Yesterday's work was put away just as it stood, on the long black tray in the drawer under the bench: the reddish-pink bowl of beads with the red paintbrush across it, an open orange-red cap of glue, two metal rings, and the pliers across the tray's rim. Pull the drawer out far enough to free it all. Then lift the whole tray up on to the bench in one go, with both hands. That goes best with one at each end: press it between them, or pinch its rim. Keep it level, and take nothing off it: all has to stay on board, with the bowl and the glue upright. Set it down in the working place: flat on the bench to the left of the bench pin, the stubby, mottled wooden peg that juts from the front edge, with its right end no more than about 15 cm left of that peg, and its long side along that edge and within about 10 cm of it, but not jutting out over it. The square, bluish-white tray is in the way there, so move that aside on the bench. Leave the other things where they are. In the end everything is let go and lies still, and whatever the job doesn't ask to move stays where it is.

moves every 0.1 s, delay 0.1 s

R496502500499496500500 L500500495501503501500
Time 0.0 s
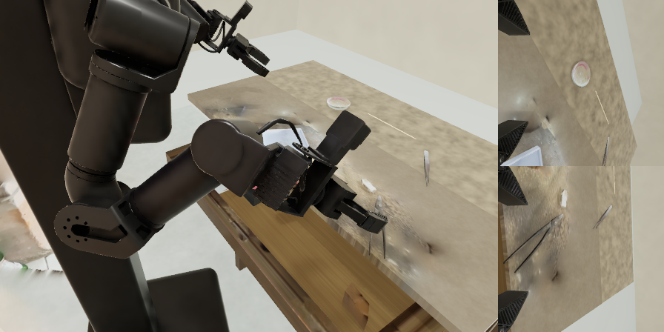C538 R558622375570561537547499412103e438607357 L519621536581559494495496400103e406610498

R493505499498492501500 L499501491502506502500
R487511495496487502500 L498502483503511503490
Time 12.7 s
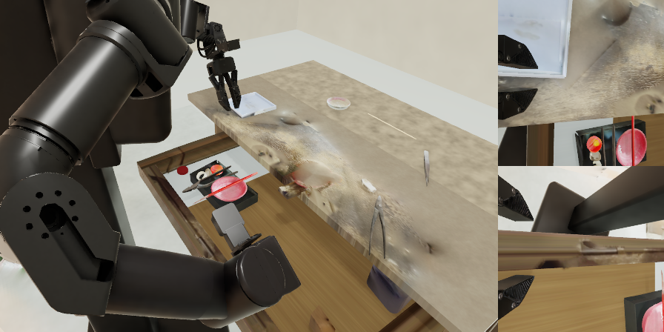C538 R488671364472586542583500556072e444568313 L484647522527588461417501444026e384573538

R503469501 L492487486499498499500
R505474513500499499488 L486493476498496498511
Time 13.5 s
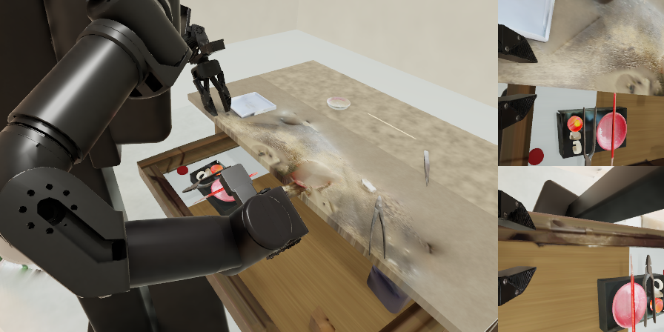C538 R492660381470586540581501559046e447568313 L475645504535584459422502437044e370569522

R505498525500497499482 L486504480498497500509
R506499531500497500483 L485505476498497499509
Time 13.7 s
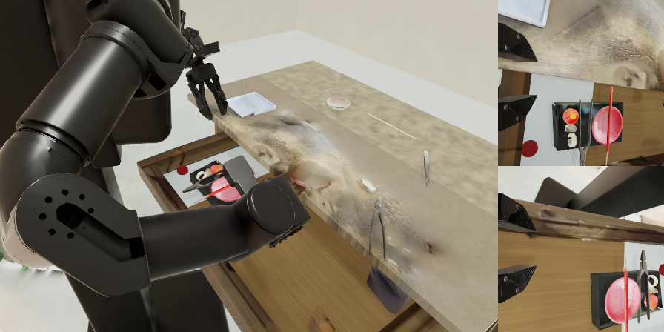C538 R493660384470587540580500560044e450570313 L473646502536584459424501436046e368568519

R507497538501497499487 L481506469496497499507
R506498524501498499495 L486504481497498500500
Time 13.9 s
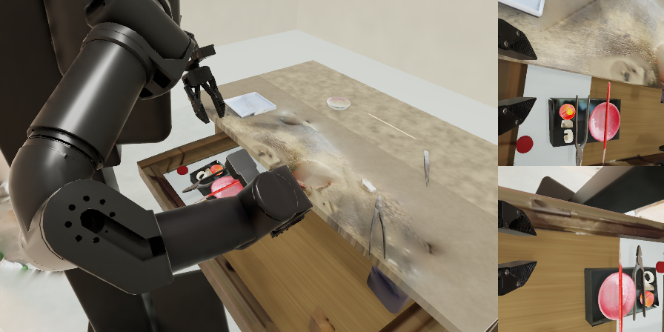C538 R494660390469587539579501561032e453572314 L470647497538583459425502434052e365565515

R505497525501498500483 L487507482498498500509
R507498531500498500484 L487512479499498499508
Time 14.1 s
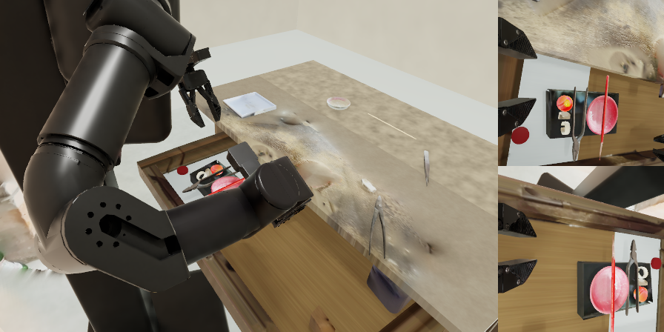C538 R494659395469586539578500562028e456575315 L468648494539582458426501433054e363563512

R509497538501498499488 L482515473497498500506
R507497526501498499495 L487511483
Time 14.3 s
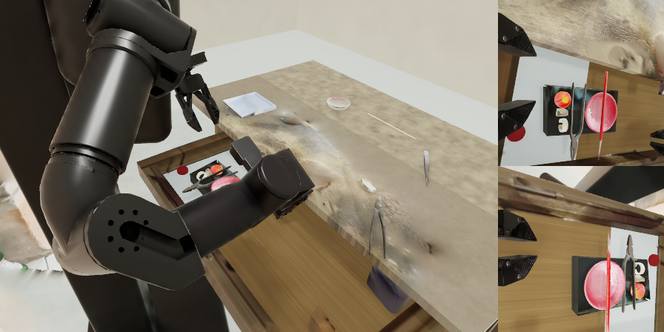C538 R496659403468587538577501563016e459580318 L465651488541581458427502432060e362560509

R507497523501499499491 L489512487499500502507e497500490
R508498522500500499492 L492513488500500501507e498502490
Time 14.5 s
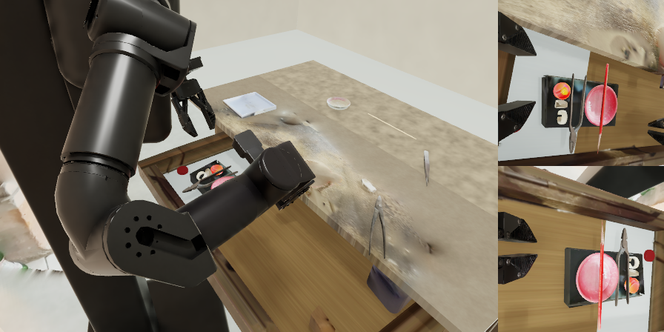C538 R497659406468587538577501564013e461583320 L463652486540581458427501432061e361560508

R507497524501500500495 L493512485499499500506
R506498520 L493510489
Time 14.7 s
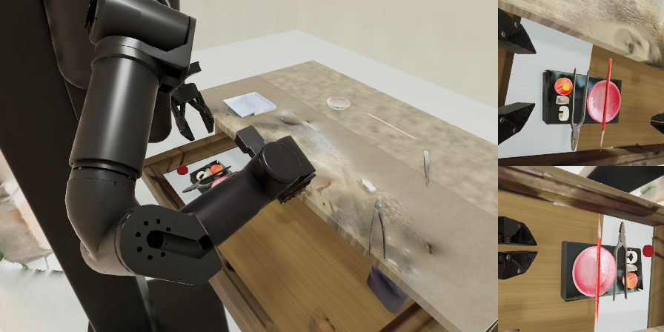C538 R498659410468587538577501564006e462586322 L462655484540581458427501432066e361560506

R505499515 L493509491
R504499511 L495507493
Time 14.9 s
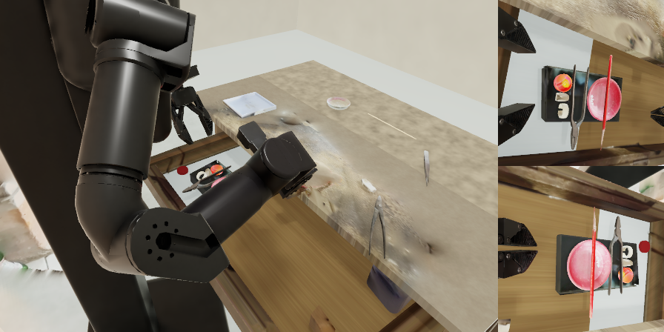C538 R499658413468587538577500564004e464589325 L461656482541581458427501432068e361560506

R504499509500500500496 L496506494
R503500507 L497505495
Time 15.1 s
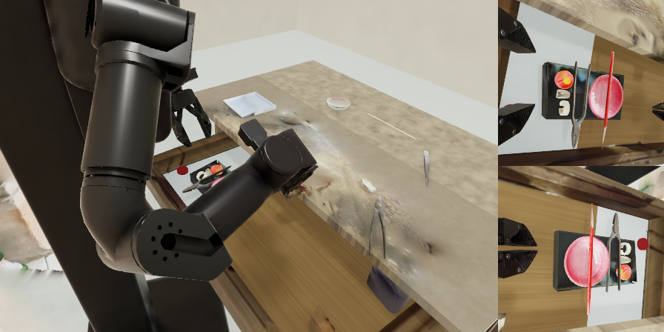C538 R499658415468587538577500564003e465590326 L460658481540581458427501432068e361560505

R503500507 L497504496
R502500506 L498504496
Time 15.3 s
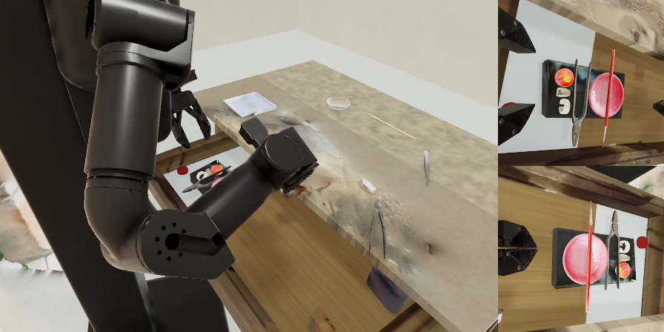C538 R500658417468587538577500564000e465591327 L460658480540581458427501432068e361560505

R502500506e506500501 L498504496
R502500505e507500501 L498504496
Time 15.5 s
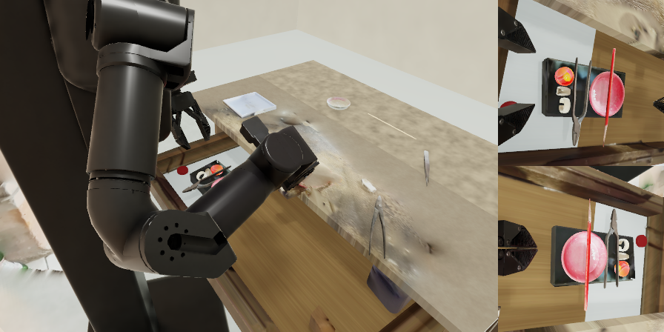C538 R500658418467586538577500564000e466592328 L459659479540581458427501432068e361560505

R503500504 L498503497
R502500503 L499502498
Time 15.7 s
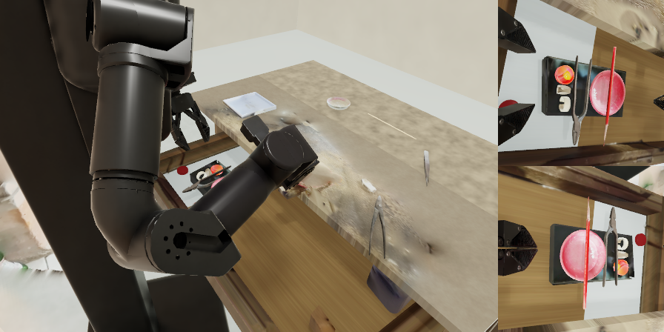C538 R500658419468586538577500564000e467592328 L459660479540581458427501432068e361560505

hold
hold
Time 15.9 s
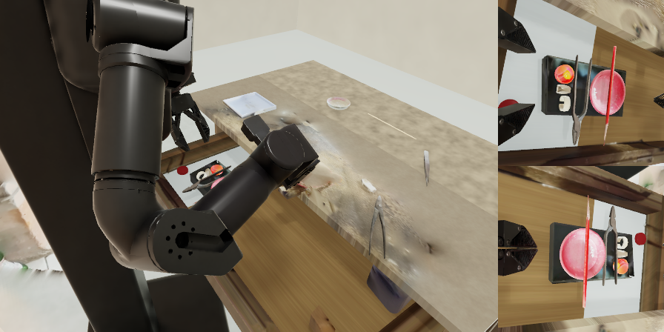C538 R501658419468586538577500564000e467592328 L459660479540581458427501432068e361560505

hold
R498507503 L502508497
R496514506 L504515494
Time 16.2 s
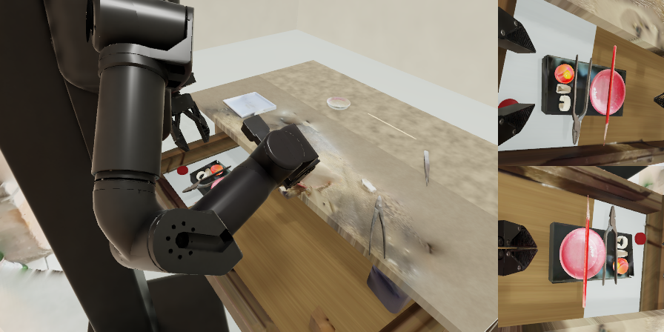C538 R501658419468587538577500564000e467592329 L459660478540581458427501432068e361561505

R492524511 L507524490501500501500
R491528513 L509527489
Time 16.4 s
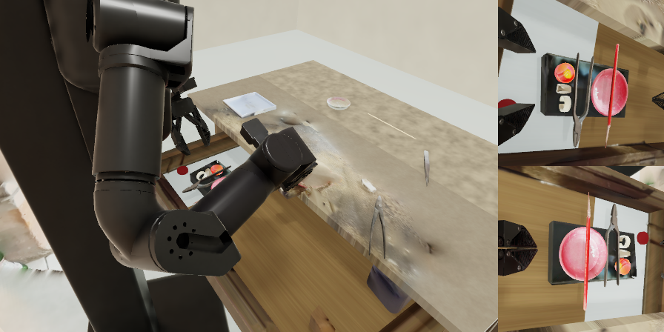C538 R500663421468587538577500564000e467594330 L459666477539582459427501431068e362565504

R491522511 L510520490
R494518508 L508517494500500500500
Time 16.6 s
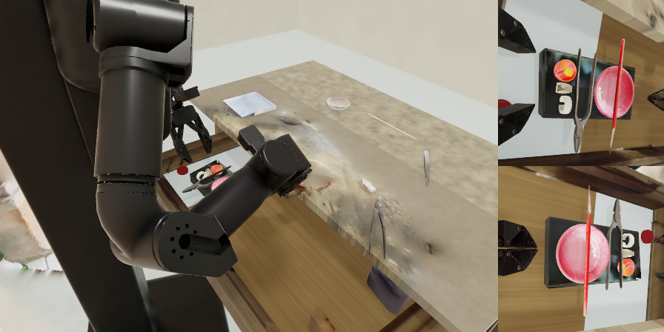C538 R498667423468587538577501564000e466596332 L461669475539582459427500431068e363569504

R496517507 L506517495
R497513505 L505513496
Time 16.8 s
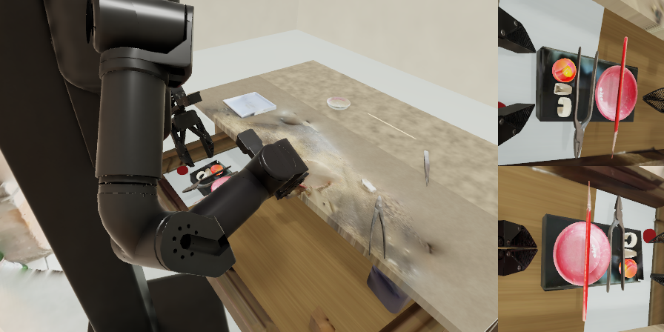C538 R497671424468587538577501564000e466597333 L462673474539582459427500431068e365572504

R498509504 L504509498
R499508503 L503507498
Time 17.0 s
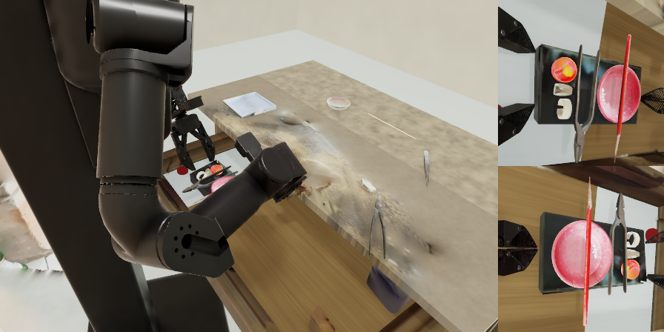C538 R496673425467587538577501564000e466598334 L463675473539582459427500431068e366574504

R497505504 L503505497
R496502505 L504502495498501499500
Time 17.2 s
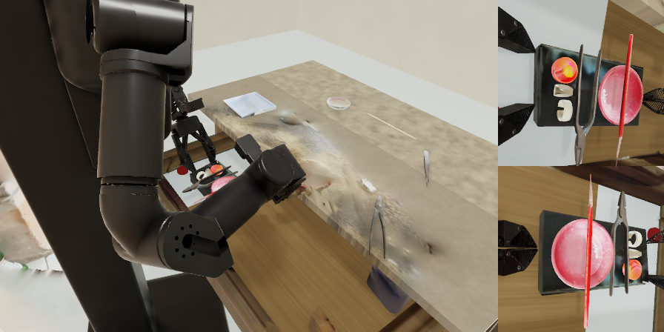C538 R496675425467587538577501564000e466598335 L463676473539582459427500431068e367575504

R496500506 L504500495
R496498506 L504498496498500498500
